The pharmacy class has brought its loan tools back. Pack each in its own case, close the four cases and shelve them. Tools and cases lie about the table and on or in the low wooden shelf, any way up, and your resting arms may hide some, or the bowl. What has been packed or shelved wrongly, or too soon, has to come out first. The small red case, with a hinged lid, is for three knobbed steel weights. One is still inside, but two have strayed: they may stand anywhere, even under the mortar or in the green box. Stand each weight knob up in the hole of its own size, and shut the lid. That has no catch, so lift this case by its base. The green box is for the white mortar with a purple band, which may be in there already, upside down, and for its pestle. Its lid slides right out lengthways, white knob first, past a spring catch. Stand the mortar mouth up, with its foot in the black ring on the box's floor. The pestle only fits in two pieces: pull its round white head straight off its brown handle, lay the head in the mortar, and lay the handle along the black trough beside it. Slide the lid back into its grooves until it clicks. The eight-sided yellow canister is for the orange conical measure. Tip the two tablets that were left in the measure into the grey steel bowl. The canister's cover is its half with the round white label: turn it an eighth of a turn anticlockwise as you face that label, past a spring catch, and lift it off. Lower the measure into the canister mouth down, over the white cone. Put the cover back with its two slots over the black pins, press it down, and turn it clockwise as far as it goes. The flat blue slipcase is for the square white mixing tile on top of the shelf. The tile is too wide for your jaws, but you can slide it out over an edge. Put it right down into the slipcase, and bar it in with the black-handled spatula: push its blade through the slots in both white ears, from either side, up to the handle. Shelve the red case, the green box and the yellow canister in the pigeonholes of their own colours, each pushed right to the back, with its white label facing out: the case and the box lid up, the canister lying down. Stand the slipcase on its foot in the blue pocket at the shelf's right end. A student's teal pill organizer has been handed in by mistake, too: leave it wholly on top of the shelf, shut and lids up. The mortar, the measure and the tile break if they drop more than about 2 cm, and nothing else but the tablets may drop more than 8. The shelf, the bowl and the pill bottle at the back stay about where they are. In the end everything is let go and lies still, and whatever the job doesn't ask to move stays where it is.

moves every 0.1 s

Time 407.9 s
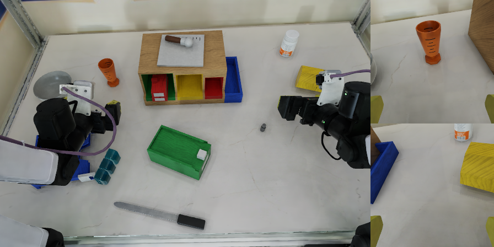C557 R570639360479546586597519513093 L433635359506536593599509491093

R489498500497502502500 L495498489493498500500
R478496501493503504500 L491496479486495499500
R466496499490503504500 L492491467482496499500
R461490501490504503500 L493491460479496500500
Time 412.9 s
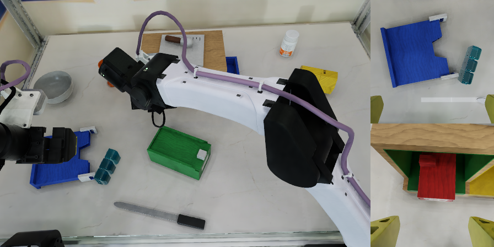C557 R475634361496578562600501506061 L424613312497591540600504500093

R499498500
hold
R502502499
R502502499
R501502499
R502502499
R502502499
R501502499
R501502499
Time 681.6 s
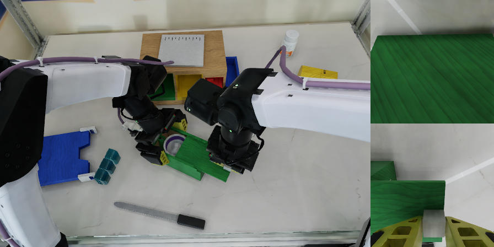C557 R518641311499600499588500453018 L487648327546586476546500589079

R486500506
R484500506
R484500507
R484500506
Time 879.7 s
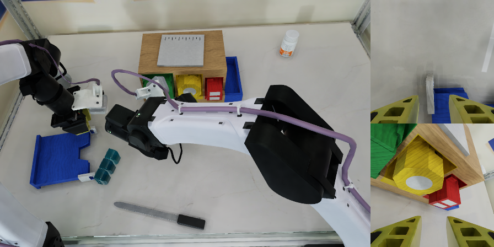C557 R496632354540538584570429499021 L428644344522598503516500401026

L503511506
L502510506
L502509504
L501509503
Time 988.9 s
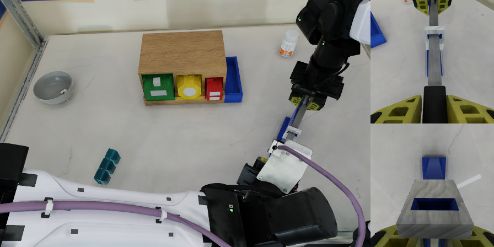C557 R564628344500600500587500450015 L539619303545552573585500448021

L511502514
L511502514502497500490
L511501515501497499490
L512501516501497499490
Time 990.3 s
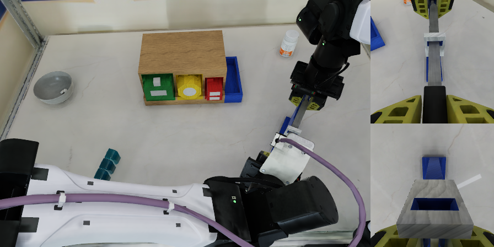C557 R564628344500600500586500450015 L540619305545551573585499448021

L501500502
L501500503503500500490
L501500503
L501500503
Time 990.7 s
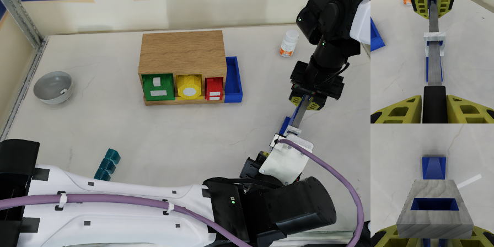C557 R564628344500600500586500449015 L540620305545550573585499448021

L501499503
L502499502
L502499502
L502499502
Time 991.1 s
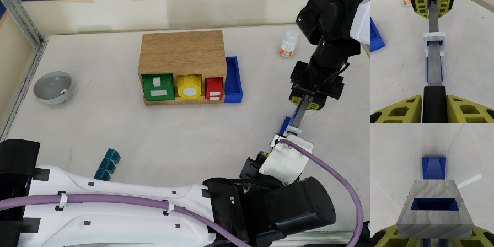C557 R564628344500600500586500449015 L540620305545550574585500447021

L502499502
L502499502
L502499502
L502499502
L502499502
L502499502
L502499502
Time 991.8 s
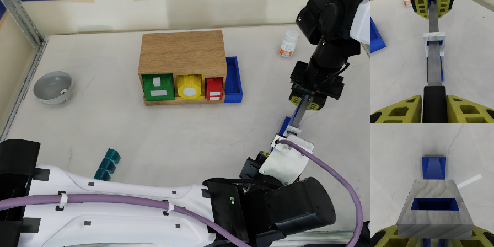C557 R564628344500600500586500449015 L540620306545550574585501447021

L503499504
L505499507
L505499507
L507498509
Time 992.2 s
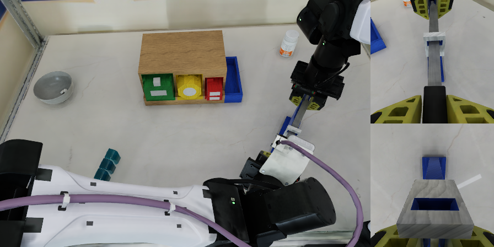C557 R564628344500600500586500449015 L540620306545550574585502447021

L508498511
L508498512
L509497514499499497490
R499499498 L510497516498499497490
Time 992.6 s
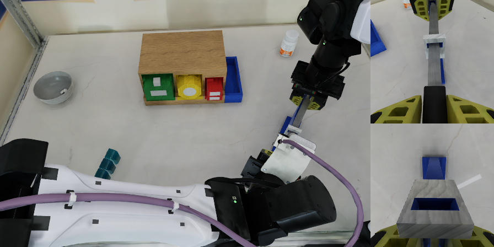C557 R565628344500600500586500449015 L541620307545549575585503447021

R498499498 L508497514498499497490
R498500498 L507497511498499497490
R498500498 L505498508498499497490
R498499498 L505498508498499497490
R498500498 L505498507498499497490
R499499498 L505498507498499497490
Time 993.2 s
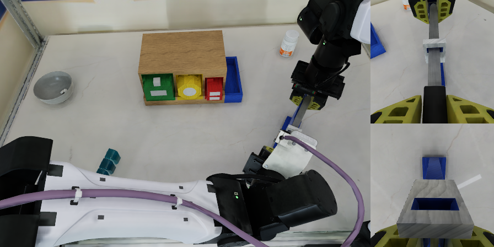C557 R565628344500600500586500449015 L542620308545549575585503447021

R499500498 L504498507498499497490
R499500498 L504498506497499497490
R498500498 L504498505497499498490
R498499498 L503498505497499498490
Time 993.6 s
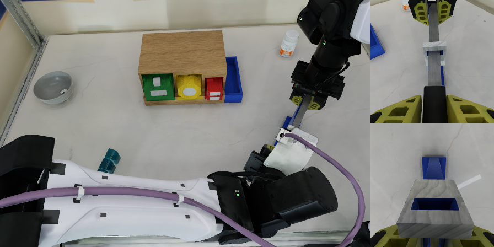C557 R565628344500600500586500449015 L543620309545548575585502447021

R499499498 L502498504498499498490
R499500498
R499500498
R499500498 L500499500
R499500498 L499500499500499499490
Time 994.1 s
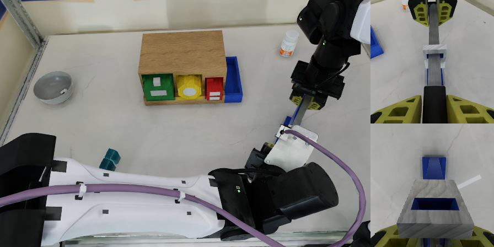C557 R565628344500600500586500449015 L543620310546549574585500447021

R499500498
R499500498 L498501499502499499490
L498502498
L497503498503499499490
L497503498
L497503498
L497503498
L497503498
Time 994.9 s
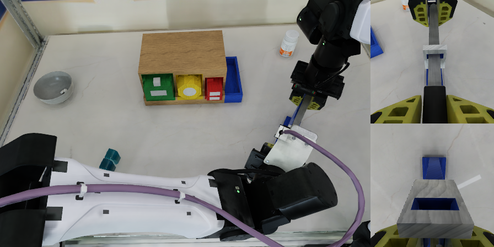C557 R565628344500600500586500449015 L543620310546548574585500447021

L497502498
L497501498
L497501498
L497501498
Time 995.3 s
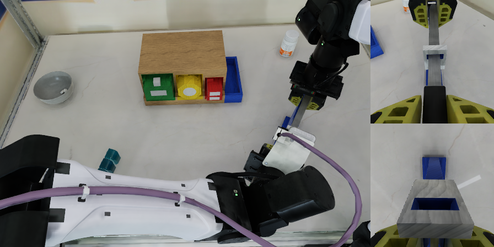C557 R564628344500600500587500450015 L543620310546546576586499448021

L498501499
R502500499
R502500499
R502500499
R502500499
R502500499 L500501502
R502500499 L502501504
R502500499 L502501505
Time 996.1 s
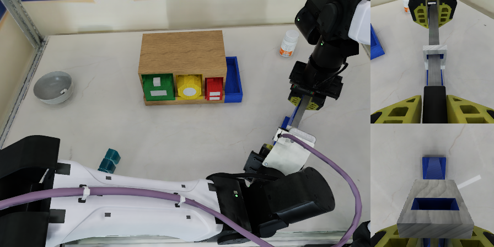C557 R564628344500600500587500450015 L543620310546546576586500448021

R502500499 L504500507
R502500499 L505500510
R502500499 L506500510
R502500499 L507500512
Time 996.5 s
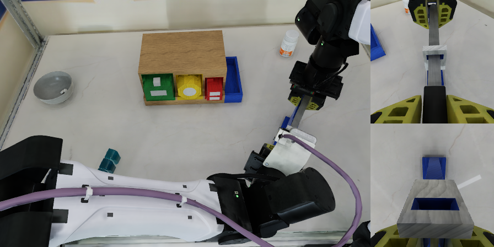C557 R564628344500600500587500450015 L543620310545546577586502448021

R502500499 L508500514
L507500514
L507499512497501498490
L505499510497501498490
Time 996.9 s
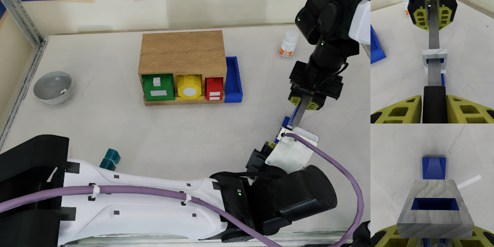C557 R564628344500600500587500450015 L544620312545545577586503448021

L505499510497501498490
L505500510497501498490
L505500510497501498490
L505500508497501498490
L503500505
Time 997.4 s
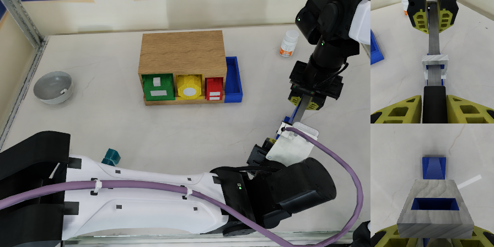C557 R564628344500600500587500450015 L545620313546545576585501448021

L501501502
L501501502
L502500502
L502500502500500499490
hold
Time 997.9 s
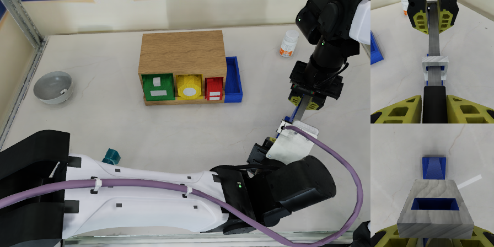C557 R564628344500600501586500450015 L545620314546545576585501448021

hold
L501501501502500499490
L501502501
L501502501
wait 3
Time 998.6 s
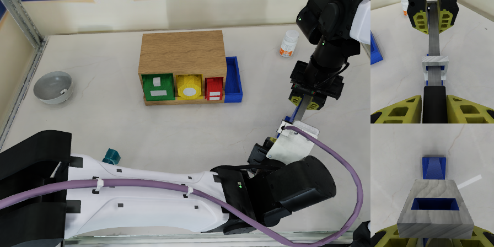C557 R564628344500600501586500450015 L545620314546545576585501448021

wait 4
L501501503
L502501506
L503501506
L504501509
L505501511
R499500498 L505501511
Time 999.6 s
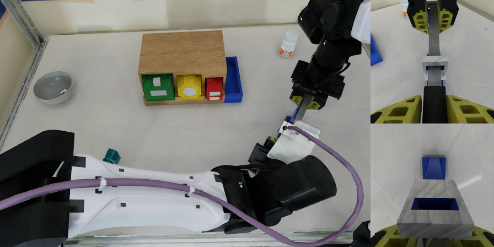C557 R565628344500600501586500449015 L546620314547545576585501447021

R498500498 L506500513
R497500497 L500500500500500500490
R496500497 L500500500
R496500497
R496500497
R496500497
R496500496 L499501501498500501490
R496500497 L500500501
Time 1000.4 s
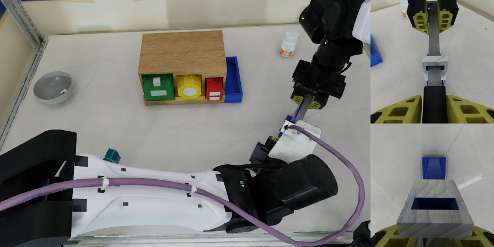C557 R565628345500600501586501449015 L546620315546545576585502447021

R496500497 L500500501497500501490
R496500497 L500500502497500501490
R496500496 L500501502496500501490
R496500497 L500501502496500501490
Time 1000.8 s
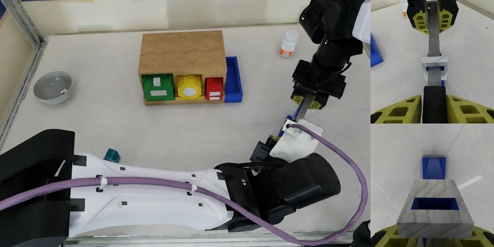C557 R565628345500600501586501449015 L546620315546546576585503447021

R496500497 L500501502495500501490
R496500496 L500501503495500501490
R496500496 L500501503495500501490
R496500496 L500501503495500501490
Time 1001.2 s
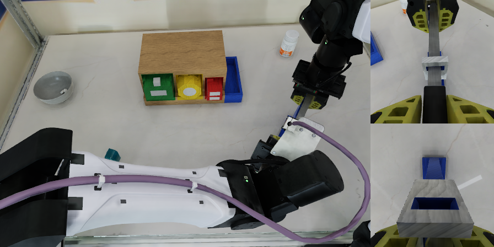C557 R565628345500600501586501449015 L546620315545548575585503447021

R496500496 L500501503496500501490
R496500496 L501501504496500501490
R496500496 L501500504496500501490
R496500496 L501500504496500500490
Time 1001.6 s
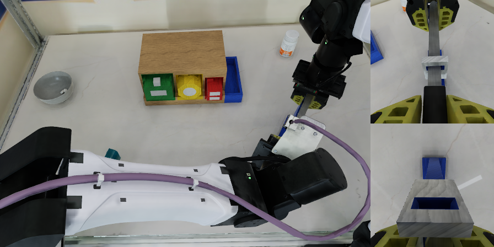C557 R565628345500600501586501449015 L546620315544550574585504447021

R496500496 L501500504496500500490
R496500496 L501500504497500499490
R496500496 L501500504
R496500496 L501500504
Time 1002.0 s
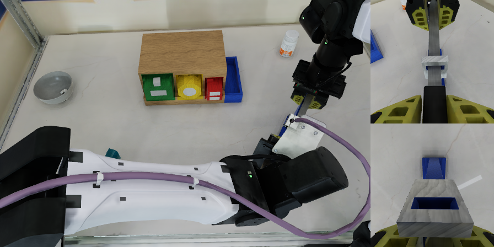C557 R565628345500600501586501449015 L546620315544551574585503447021

R496500496 L501500504
R496500496 L501500504
R496500496 L501500504
R496500496 L502500506
R496500496 L504500509
R496500496 L504500509
R496500496 L505500512
R495500496 L507500514
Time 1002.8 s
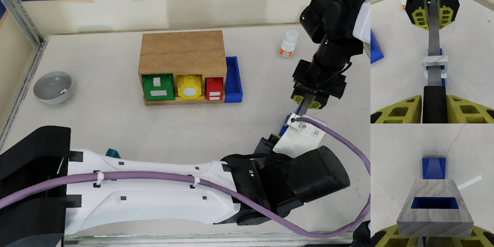C557 R566628345500600501586501449015 L547620315543552574585504447021

R495500496 L507500514
R495500496 L500500500500500500490
R493500494 L500500500
R492500493
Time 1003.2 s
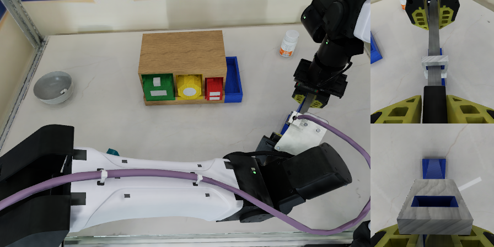C557 R566628345501600502586500449015 L547620315543552573585504447021

R492500493
R492500493 L499500501499500500490
R492500493
R492500493 L500500501498500501490
R492500493 L500500502
R492500493 L500500502497500502490
R492500493 L501500503497500501490
R492500493 L501499503497500501490
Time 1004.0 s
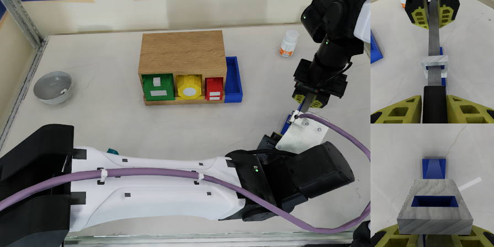C557 R566628345501600502586500449015 L547619315542553573585505447021

R492500493 L501499503497500501490
R492500493 L501499504
R492500493 L501499503
R492500493 L501499503
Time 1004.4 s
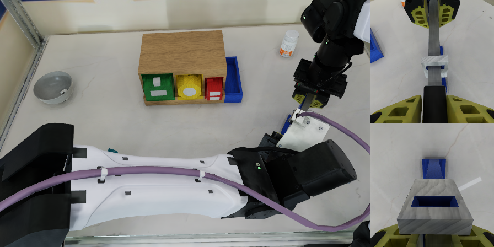C557 R566628345501600502586500448015 L547619316542555572585506447021

R492500493 L501500503
R492500493498498501490 L501499502
R492500493498498501490
R492500493498498501490
R492500493498498501490
R492500493498498501490 L502499504
R492500493498498501490 L504499507
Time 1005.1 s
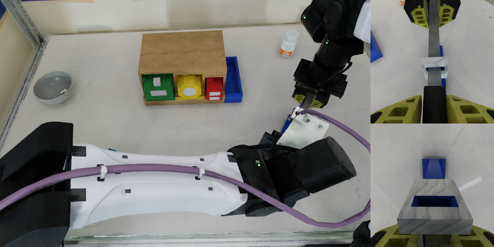C557 R566628346501600502586500448015 L548619316542556572585505447021

R492500493498498501490 L504500507
R492500493498498501490 L504500508
R492500493498498501490 L503500506
R492500493498498501490 L503500505
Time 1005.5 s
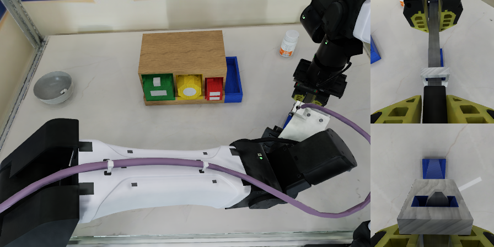C557 R566628345501600503585500448015 L549619319542556571585503447021

R493500493498498501490 L503499506
R493500493497498501490 L503499505
R493500493497498502490 L503499504
R493500493497498502490 L502499503
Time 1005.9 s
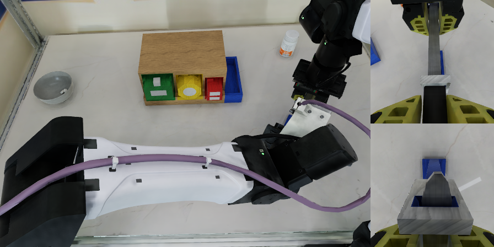C557 R566628345502600503585500448015 L550620320542556571585503448021

R493500493497498502490 L502499502
R493500493497498502490 L502499502
R493500493498498502490 L502499503
R493500493497498502490 L502499503
R493500493497498502490 L502499502
R493500493497498502490 L502499502
R493500493497498502490 L502499503
R493500493497498502490 L502499502501500500516
R493500493498498502490 L502499502501500500516
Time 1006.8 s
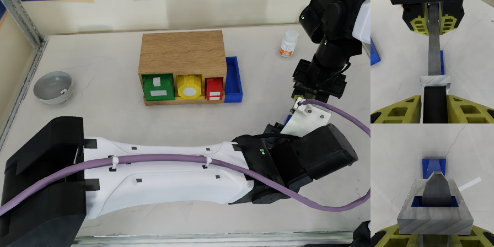C557 R566628345502600503586500449015 L550619321542556572585503448029

R493500493497498502490 L502499502501500500514
R494500494498499502490 L503502495
R494500494498500502490 L502502495
R494500494498500502490 L503502495
R494500494498500502490 L497499486
R494500494498500502490 L493497479501500500500
